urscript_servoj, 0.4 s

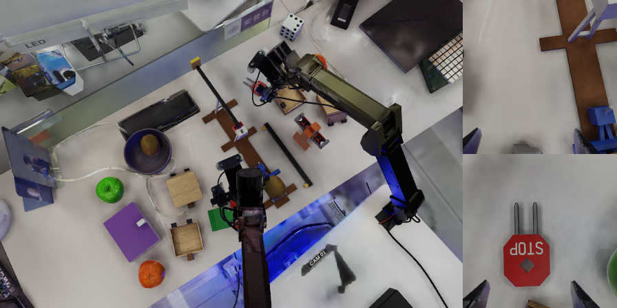R joints 5 136 124 -51 -5 -10, 566 -240 50, 40 11 -91, 28 -96 1, 59. L joints -38 103 79 -32 -13 -18, 386 48 111, 53 -15 -83, -27 -96 0, 73. Camera 277 158 1062, 17 -16 -97, -63 -77 1
servoj([0.0931, 2.3776, 2.1630, -0.8914, -0.0814, -0.1806]) # right
rq_move(77) # right
servoj([-0.6594, 1.7930, 1.3818, -0.5548, -0.2296, -0.3098]) # left
rq_move(33) # left

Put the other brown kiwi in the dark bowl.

servoj([0.0928, 2.3711, 2.1619, -0.9012, -0.0907, -0.1838]) # right
rq_move(80) # right
servoj([-0.8139, 1.7487, 1.3224, -0.5868, -0.3197, -0.4671]) # left
rq_move(17) # left
